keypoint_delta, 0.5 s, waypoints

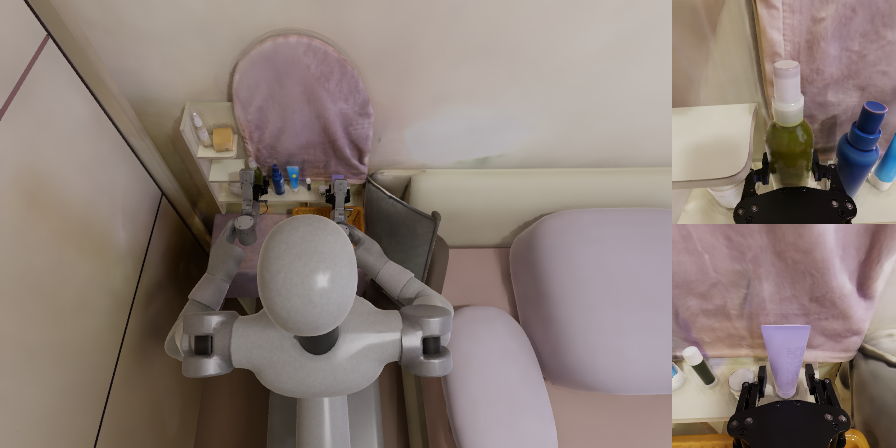R 22 1097 774, -2 26 96, 100 -1 3, 46. L -270 1061 784, -3 26 97, 100 0 3, 47. Camera 1141, 1 87 50, 100 -2 0

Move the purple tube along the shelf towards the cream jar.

R500498508525500500471501499 L500500500485500500515500500
